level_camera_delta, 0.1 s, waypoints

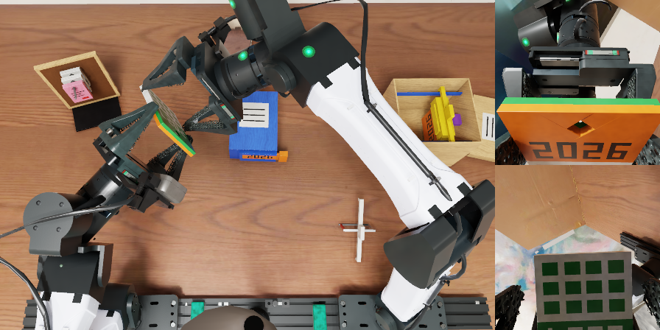R -113 533 282, -88 44 -17, 47 86 -22, 93. L -110 521 241, 68 -18 71, 47 85 -23, 74. Camera 883, 0 94 34, 100 0 0

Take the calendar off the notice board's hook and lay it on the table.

R500500500500500500499 L499500500500500500459
